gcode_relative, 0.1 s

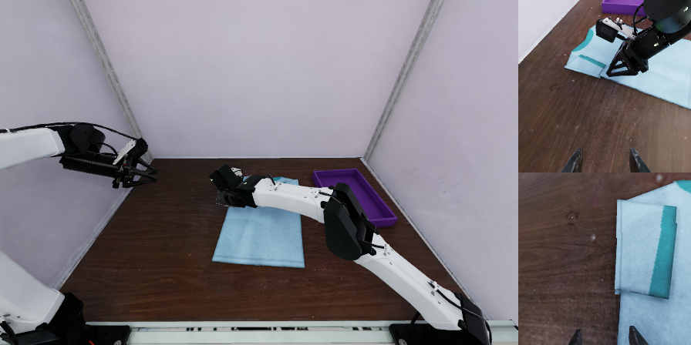R 421 118 51, 67 29 -69, 8 -94 -33, 35. L 362 329 206, 29 -79 -54, -95 -32 -3, 36. Camera -79 3 575, 78 0 -63, 0 -100 0

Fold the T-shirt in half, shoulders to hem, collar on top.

T1 G91 G1 X0.7 Y-0.9 Z0.7 A0.0 B0.0 C0.0 S36.4
T2 G91 G1 X-0.3 Y-0.3 Z0.0 A0.0 B0.0 C0.0 S35.6
